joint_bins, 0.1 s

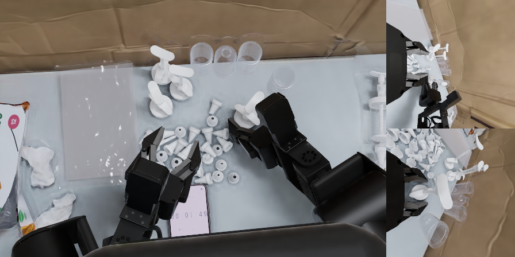R joints 19 -20 23 -107 -8 31 4, 346 -105 25, 64 37 -67, 50 -87 0, 55. L joints 6 46 -61 -127 32 14 43, 284 30 152, 79 -39 -47, -44 -90 0, 52. Camera 162 13 920, 18 -1 -98, -8 -100 0

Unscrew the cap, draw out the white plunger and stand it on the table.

128 128 128 128 128 128 128 134 128 128 128 128 128 128 128 126
